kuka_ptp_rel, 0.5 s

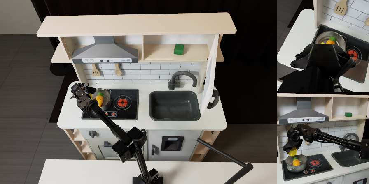R joints 44 10 -17 -21 66 28, 338 254 148, 59 11 -80, 31 -95 9, 40. Camera -199 8 831, 62 2 -79, -1 -100 -4

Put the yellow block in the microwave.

PTP_REL {A1 -3.80, A2 -10.78, A3 11.18, A4 -4.48, A5 -5.93, A6 2.22}
GRIP(28.2)
